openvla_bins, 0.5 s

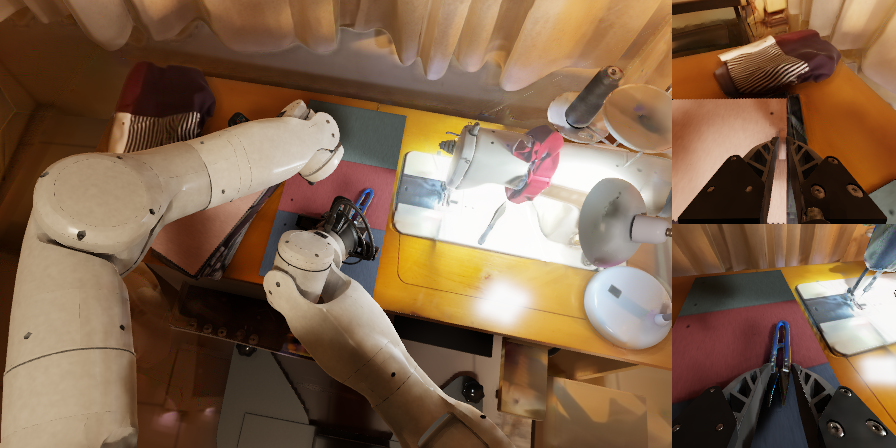R 27 -1 865, 32 -30 90, 90 40 -19, 26. L -179 -116 882, -53 -2 85, 55 -77 33, 8. Camera 800, -1 -40 -92

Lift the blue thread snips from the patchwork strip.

137 122 111 129 121 111 0 129 119 113 128 128 128 0
